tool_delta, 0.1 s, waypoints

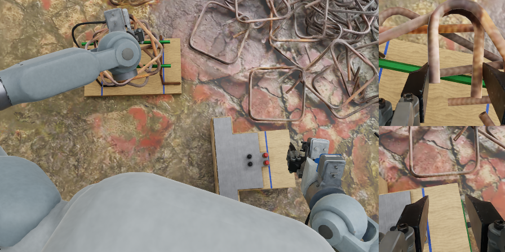R 280 908 119, 3 82 57, 100 0 -5, 34. L -179 995 470, -8 83 55, 98 -4 20, 46. Camera 1174, 0 98 18, 100 0 0

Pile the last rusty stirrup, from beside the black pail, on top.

R500500500501500500501 L494498514501501500456
